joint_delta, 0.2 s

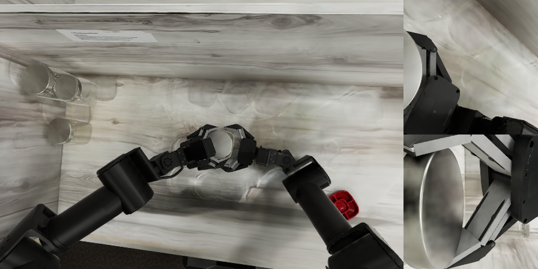R joints -10 -6 45 -40 -10 -45 46, 291 95 53, 14 99 -8, 99 -14 1, 107. L joints 2 52 -42 -125 20 37 -17, 297 78 105, 30 -65 -70, -91 -41 -1, 85. Camera 312 30 842, 1 14 -99, 7 -99 -14

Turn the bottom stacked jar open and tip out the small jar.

R500499496505497496496500 L500500498501500506500459
